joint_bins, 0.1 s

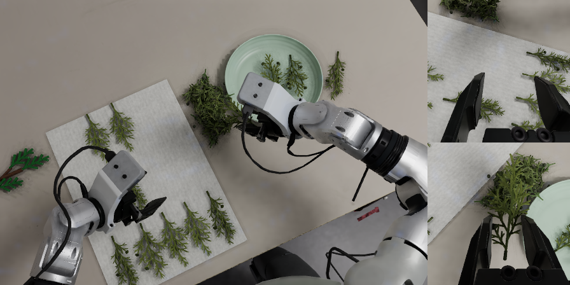R joints -49 -61 41 -6 68 50 12, 346 -106 96, 50 51 -70, 71 -70 0, 29. L joints -47 74 -49 -9 -55 29 -45, 288 89 101, 20 -74 -65, -96 -29 4, 52. Camera 89 54 926, 27 -11 -96, -36 -93 0

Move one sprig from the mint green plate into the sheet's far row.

128 124 132 124 122 124 140 0 118 117 124 128 133 132 124 165
